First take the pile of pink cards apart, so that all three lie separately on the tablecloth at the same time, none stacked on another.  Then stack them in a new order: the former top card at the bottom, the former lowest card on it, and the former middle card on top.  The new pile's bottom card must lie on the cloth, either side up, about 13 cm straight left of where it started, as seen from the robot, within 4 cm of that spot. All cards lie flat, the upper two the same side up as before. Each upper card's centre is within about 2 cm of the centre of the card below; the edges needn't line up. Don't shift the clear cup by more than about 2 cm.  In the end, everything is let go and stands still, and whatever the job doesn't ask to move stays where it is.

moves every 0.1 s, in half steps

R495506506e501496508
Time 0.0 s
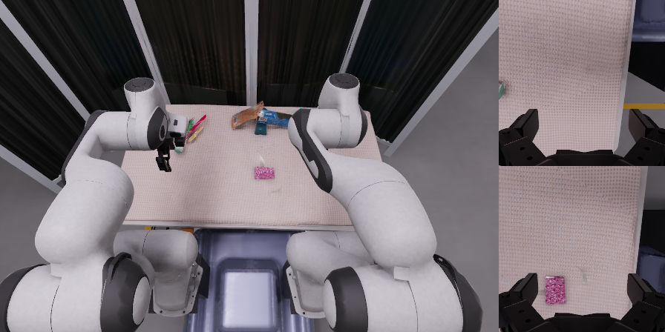C561 R553702373501600500497500400085e551617255 L428705372498600496500496400085e428617257

R484524525e508486533
R463552553e514470572
R437590578e517458622
R410632595e514450672
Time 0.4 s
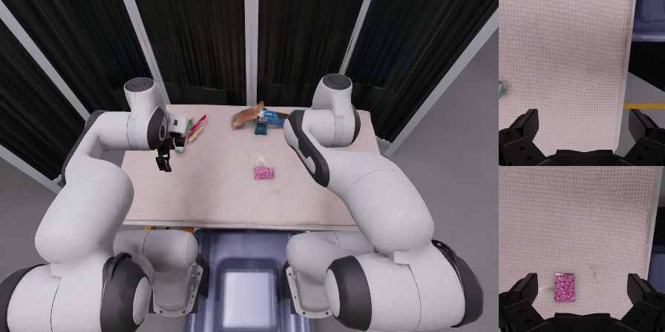C561 R549707380501600503498503400085e552615262 L428705372498600496500496400085e428617257

R389668599493502502500e504454712
R374696593492502501500e487468739
R367712578492502501500e466490751
R367718561492502501500e446514747
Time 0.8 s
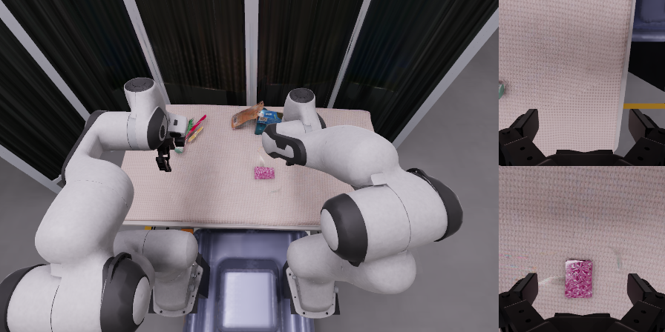C561 R531733391500600503499503400085e551610289 L428705372498600496500496400085e428617257

R377712541493504500500e432534729
R392692524493504500500e429548699
R412660512496504499500e434552660
R441614509e448544611
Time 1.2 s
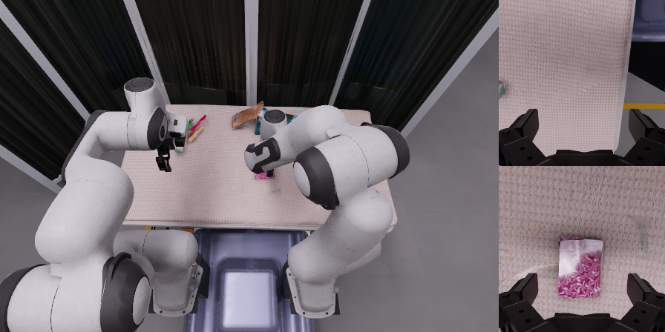C561 R515760393499600501499501400085e543614315 L428705372498600496500496400085e428617257

R470568510e467530568
R490532513
R499512514
R502504511
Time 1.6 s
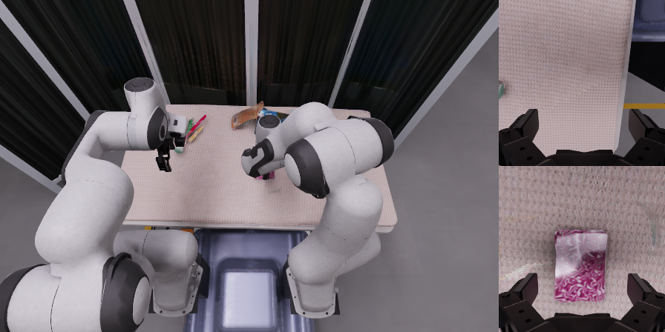C561 R513765394499600500498500400085e540617322 L428705372498600496500496400085e428617257

R500506507
R498506503
R499508502
R499508502
R499508502
R499508502
R499508502
R499508502
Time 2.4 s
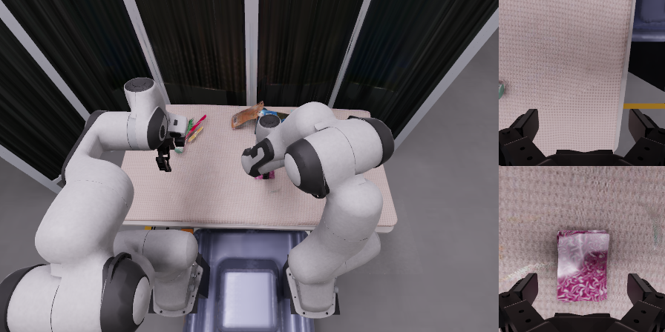C561 R513765394499600501498501400085e540617322 L428705372498600496500496400085e428617257

R498508503
R498506503
R499504504
hold
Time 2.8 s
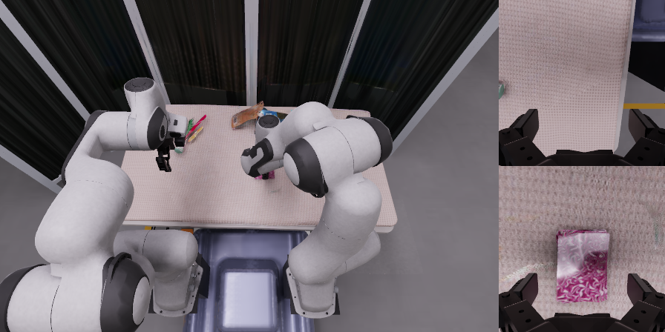C561 R512766394500600500497500400085e540617322 L428705372498600496500496400085e428617257

hold
hold
hold
R500504500500500500460
R500508500500500500460
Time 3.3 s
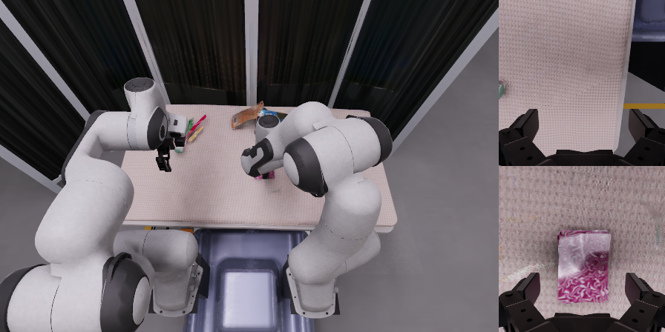C561 R513766394500600500497500400077e540618323 L428705372498600496500496400085e428617257

R501510498500500500460
R503512500500502500460
R504512498500502500460
R504512498500502500460
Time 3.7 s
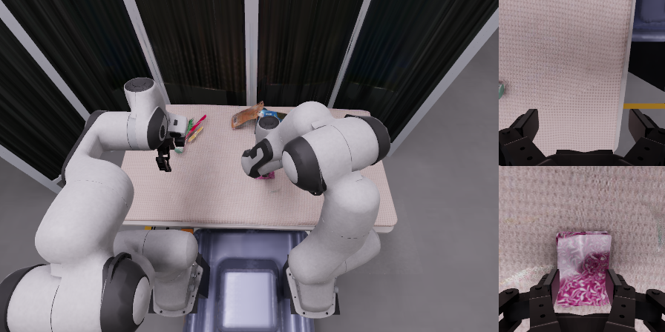C561 R513767394500600500497500400041e539618324 L428705372498600496500496400085e428617257

R504512498500500500460
R503512500500500500464
R503514500500500500473
R503516500500500500482
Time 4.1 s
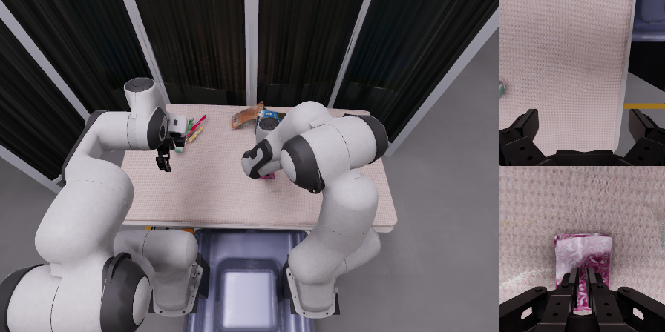C561 R513769394500600500496500400005e539619325 L428705372498600496500496400085e428617257

R501514498500500500491
R500516500
R500516500
R500512500
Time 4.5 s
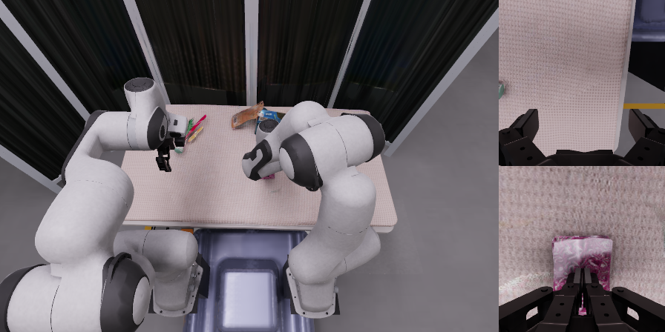C561 R513771394500600500496500400001e538620327 L428705372498600496500496400085e428617257

R499508502
R500508500
R500508500
R500508500
R500508500
R500508500
R500508500
R500508500
R500508500
R500506500
R500506500
R500506500
R500496500
R500484500
R500482500
R501478498
R502480497497500500540
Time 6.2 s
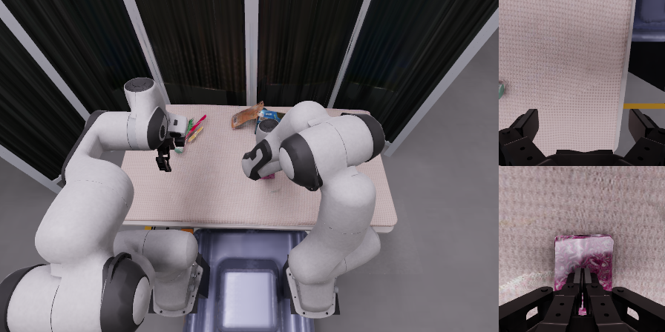C561 R513771394500600501496501400003e538620327 L428705372498600496500496400085e428617257

R504482495497500500540
R506486495497498500540
R506488495497498500540
R506494495497498500540
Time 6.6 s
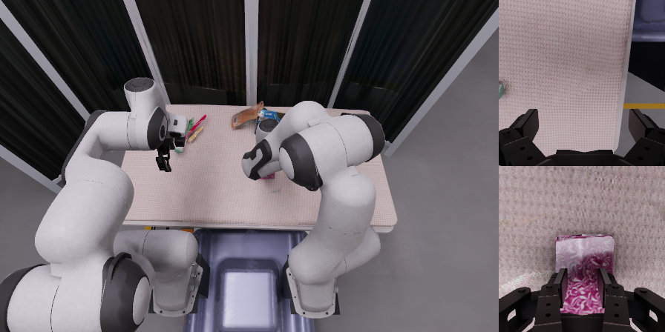C561 R513771395500600501496501400035e538620327 L428705372498600496500496400085e428617257

R509498494497496500540
R509502494497496500536
R508504496497496500528
R507502498500496500519
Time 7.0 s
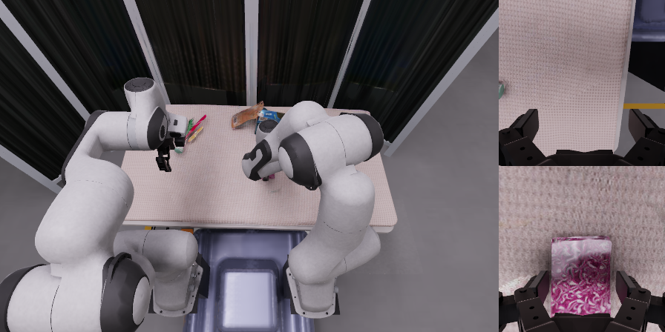C561 R513772394500600500496500400064e538620328 L428705372498600496500496400085e428617257

R506500502500496500511
R506498502
R504496501
R503494502
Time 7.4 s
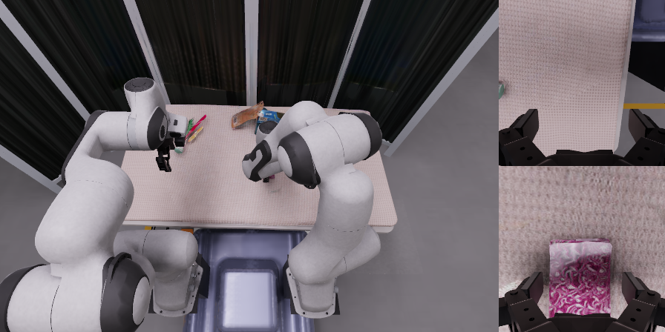C561 R514774394500600500497500400075e538621329 L428705372498600496500496400085e428617257

R503494502
R503492502
R503492502
R503490502
R503490502
R503490502
R503490502
R503490502
R503490502
R504492501
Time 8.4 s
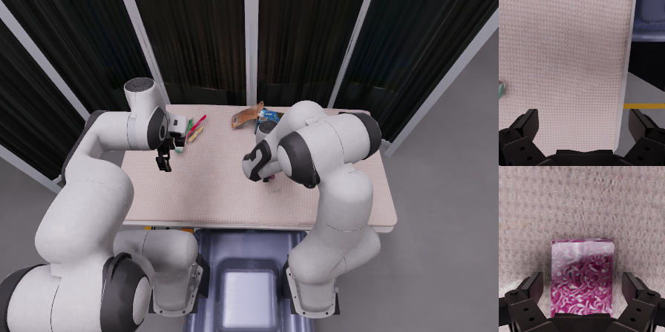C561 R514774394500600500497500400075e538621329 L428705372498600496500496400085e428617257

R504492498
R504492498
R502492497
R502492497
R502492497
R502492497
R502492497
R502492497
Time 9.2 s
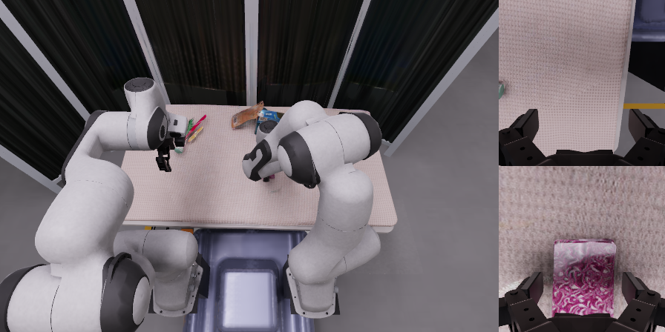C561 R514774394500600500498500400075e538621329 L428705372498600496500496400085e428617257

R504494495
R502496494
R502498491
R500500490
R500500490
R500500490
R500500490
R500500490
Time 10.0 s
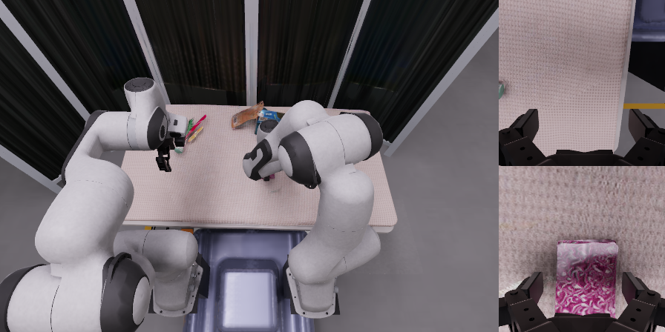C561 R514773395500600501498501400075e538621329 L428705372498600496500496400085e428617257

R500500490
R499500492
R499498494
R498498496
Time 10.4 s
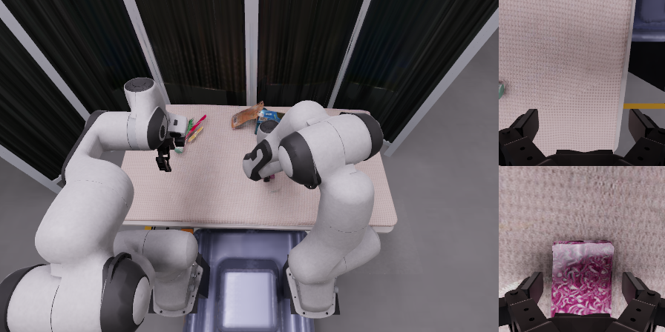C561 R514773394500600500498500400075e538621328 L428705372498600496500496400085e428617257

hold
hold
hold
hold
R500498500
hold
hold
R500500500
hold
hold
hold
hold
R500504500
R499504502
hold
R499502502
hold
hold
hold
hold
R499504502
R499506502
R499504502
R499502502
hold
hold
hold
hold
R499504502
R499508502
R499504502
R499502502
hold
hold
hold
hold
hold
R499504502
hold
R499502502
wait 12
R499502502500500500465
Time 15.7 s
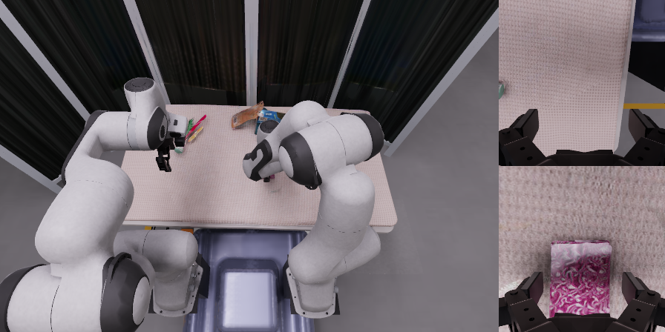C561 R514773394500600500498500400073e538621328 L428705372498600496500496400085e428617257

R499502502500500500465
R499502502500500500469
R499500504502500501477
R500502500500500500486
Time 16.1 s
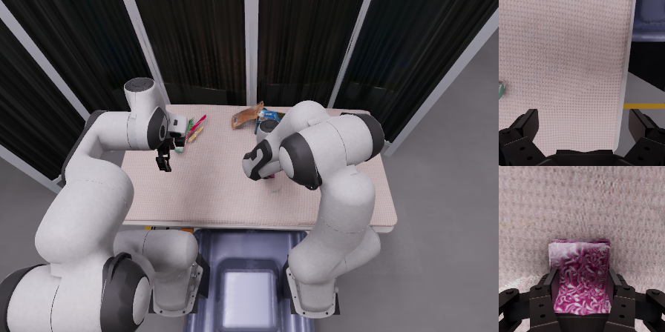C561 R514772394500600501498501400042e538620328 L428705372498600496500496400085e428617257

R502508497498500499495
R505512494
R502508497
R504508495
R504508495
R504508495
R504508495
R504508495
R504508495
R504508495
R502508497
R502508497
R502508497
R504508495
R502508497
R502508497
R502508497
R502508497
R502508497
R502508497
R502508497
R502496497
R502486497
R504482495
R504480495
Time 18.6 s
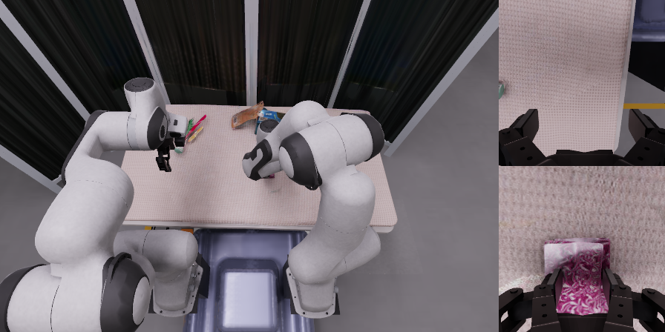C561 R514772394500600501498501400040e538620328 L428705372498600496500496400085e428617257

R502480497498500499535
R502482497498502499535
R501484498500502500532
R502486501500502500523
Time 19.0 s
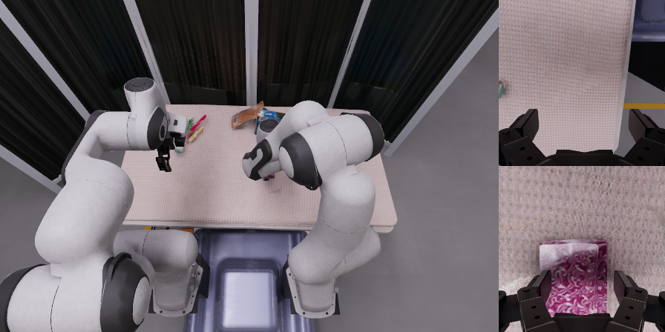C561 R514772394500600500498500400065e538620328 L428705372498600496500496400085e428617257

R500488503502504501515
R500490503502504501506
R499494504
R500496507
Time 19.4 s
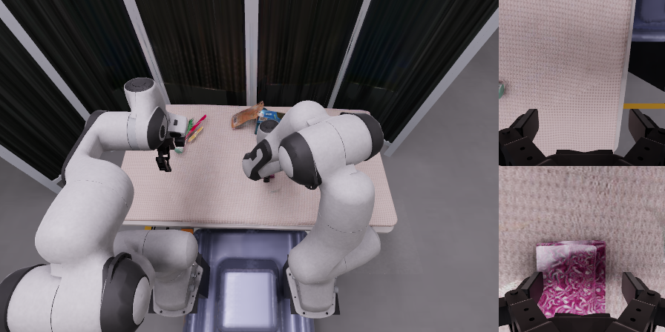C561 R514773393500600499498499400075e538621328 L428705372498600496500496400085e428617257

R500496507
R497494510
R496492512
R497492510
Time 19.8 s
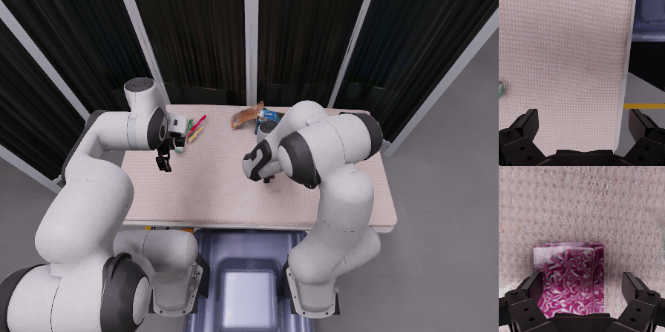C561 R514774393500600498498498400075e538621329 L428705372498600496500496400085e428617257

R497492510
R497494510
R497494510
R497494510
R497492510
R497492510
R498492509
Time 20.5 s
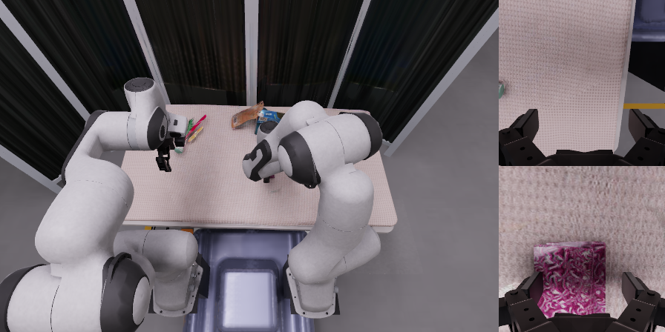C561 R514774393500600499497499400075e538621329 L428705372498600496500496400085e428617257

R498492509
R498492509
R498492509
R498494506
R499494504
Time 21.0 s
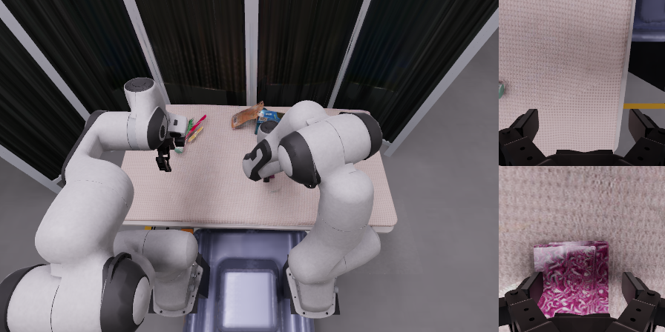C561 R514774394500600500497500400075e538621329 L428705372498600496500496400085e428617257

R499494502
R499494502
R499494502
R499494502
R499494502
R499494502
R499494502
R499496502
R500496500
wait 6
R501488498
R501478498
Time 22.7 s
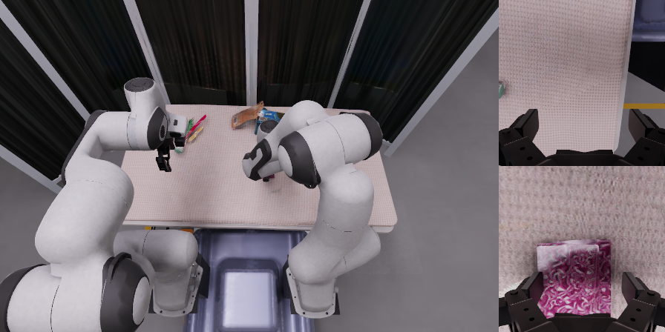C561 R514773395500600501496501400075e538621329 L428705372498600496500496400085e428617257

R501474498498496499500
R502474497498492499500
R502488497497484498500
R502500497497476498500
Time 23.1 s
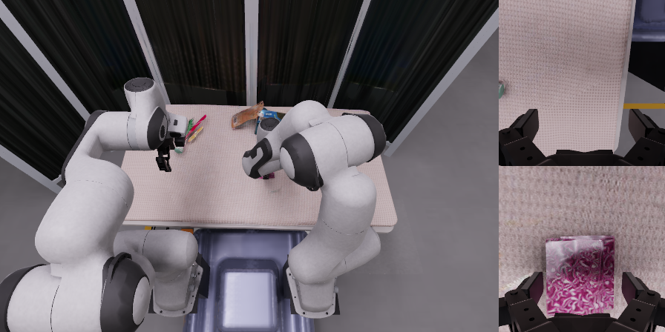C561 R513770396499600502498502400075e539620327 L428705372498600496500496400085e428617257

R504506495497478498500
R504508498497478498500
R504508498497478498500
R503512500497482498500
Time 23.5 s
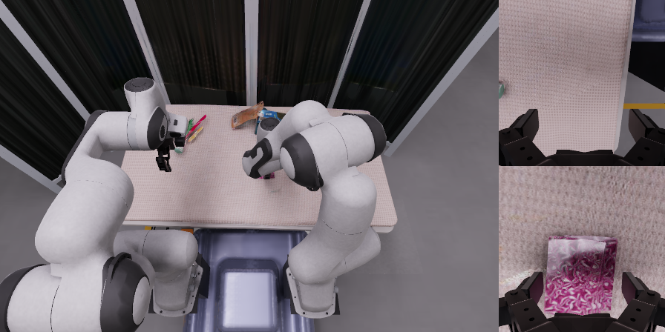C561 R513770396499600502505502400075e539620327 L428705372498600496500496400085e428617257

R504516498497486498500
R503518500497488498500
R503518500497490498500
R503518500497490498500
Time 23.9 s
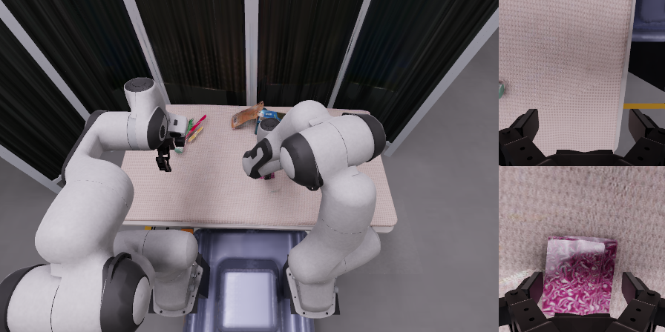C561 R513771396499600501507501400075e539620327 L428705372498600496500496400085e428617257

R502518501497492498500
R502516501498492499500
R500516503498492499500
R500516503498492499500
R500514503498492499500
R499514504498492499500
R501514506498492499500
R501514506498492499500
R501514506498492499500
R499514504498492499500
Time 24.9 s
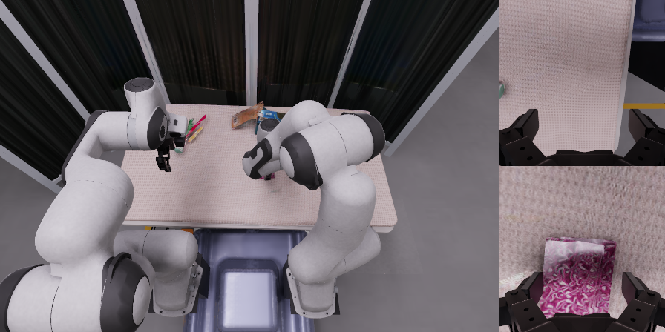C561 R514771395500600501507501400075e539620328 L428705372498600496500496400085e428617257

R499514504498492499500
R500512503498494499500
R500510503498494499500
R500508503498494499500
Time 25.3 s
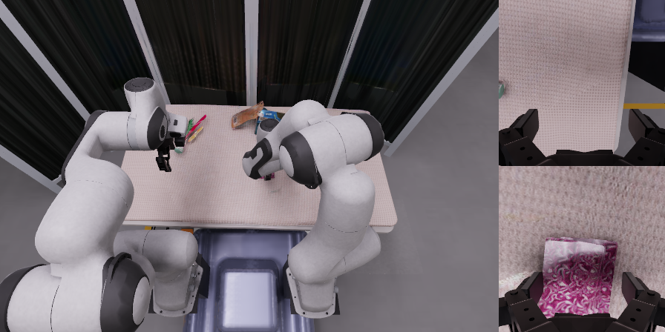C561 R514772395500600500508500400075e538621328 L428705372498600496500496400085e428617257

R500508503500494500500
R500508503
R500508503
R500508503
R500508503
R500506503
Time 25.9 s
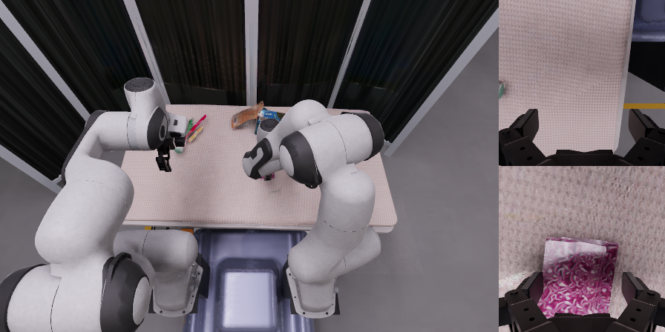C561 R514772395500600500510500400075e539621329 L428705372498600496500496400085e428617257

R500504503
hold
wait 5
R499494504500508500500
R498488509500516500500
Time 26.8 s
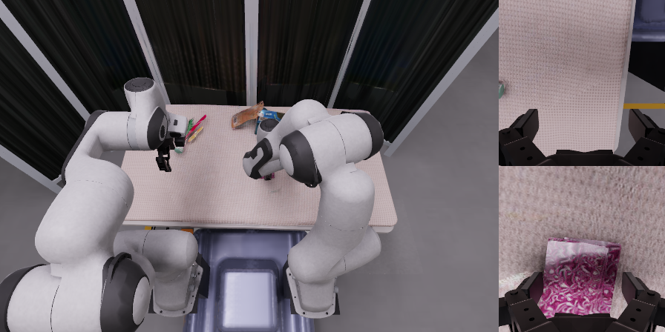C561 R514773396500600501510501401075e539621329 L428705372498600496500496400085e428617257

R498486513498526499500
R496486515498534499500
R497490508498530499500
R498494503496524499500
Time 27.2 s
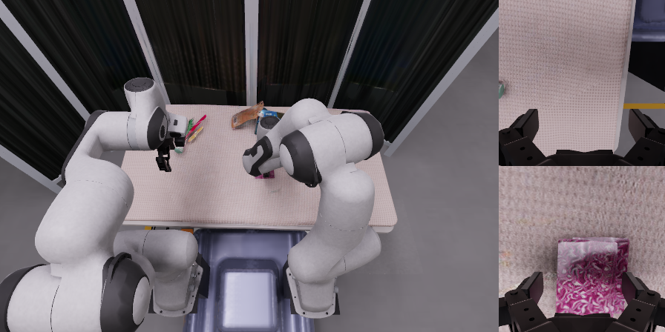C561 R513771399499600502500502400075e539621329 L428705372498600496500496400085e428617257

R497498498496518499500
R496502495496514499500
R495508494496512499500
R496508492496510499500
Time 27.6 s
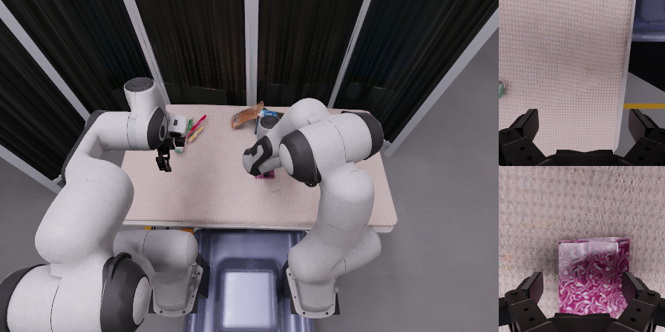C561 R514771399499600502497502400075e539621330 L428705372498600496500496400085e428617257

R495508494496508499500
R494506495496508499500
R494504495496508499500
R494504495497508500500
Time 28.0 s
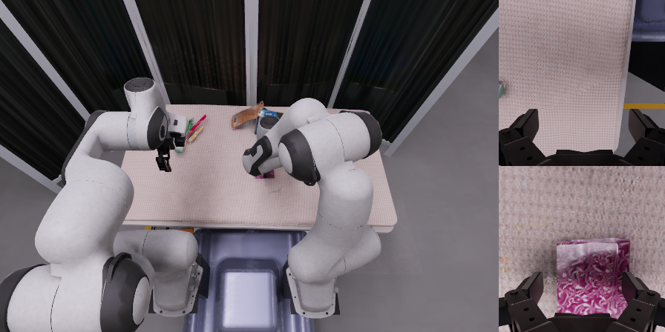C561 R514773399500600501496501400075e538622331 L428705372498600496500496400085e428617257

R494502495497508500500
R494502495497508500500
R494500495498508499500
R494500495498508499500
R495500496498508499500
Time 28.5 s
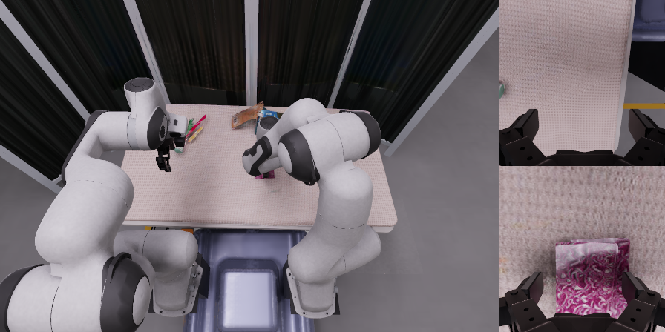C561 R514773399500600501496501400075e538622331 L428705372498600496500496400085e428617257

R495498496498508499500
R495498496498508499500
R495498496498508499500
R495498496497508500500
R495498496497508500500
R496500495497508500500
R496500495497508500500
R496500495497508500500
R496498495497508500500
R496498495497508500465
R496498495498506499465
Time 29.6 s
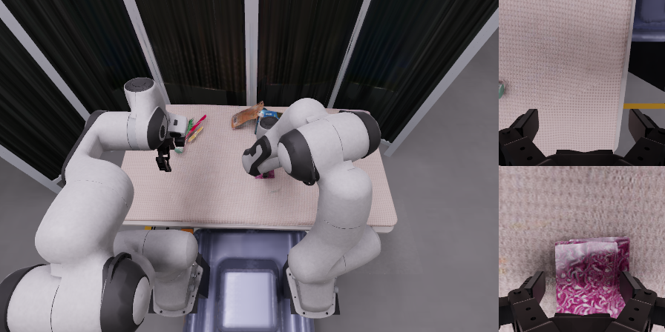C561 R513773399499600501495501400067e538622331 L428705372498600496500496400085e428617257

R496498495498504499469
R496498495498504499478
R498498496498504499486
R499502494498504499488
